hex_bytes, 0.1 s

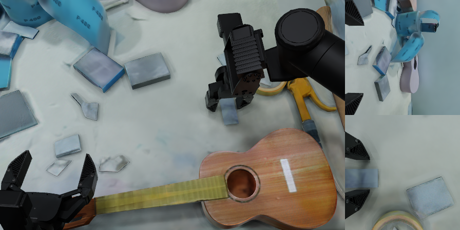R 133 769 380, -2 100 9, 99 1 12, 54. L -209 641 225, 6 29 95, 100 0 -6, 108. Camera 781, 0 91 42, 100 0 0

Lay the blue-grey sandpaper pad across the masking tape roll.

7FE8028138008008007C4800800800800800800000
